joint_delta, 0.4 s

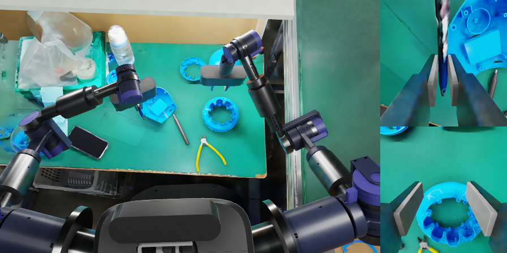R joints 141 -86 -103 -76 15 116 31, 530 -156 105, 13 4 -99, -2 -100 -4, 46. L joints 34 79 -32 -89 -50 109 -100, 462 155 104, 6 4 -100, 40 -92 -1, 10. Camera -43 -41 1267, 34 0 -94, -4 -100 -1

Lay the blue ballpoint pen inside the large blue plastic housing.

R538463540629511307518494 L494633510628570499286490
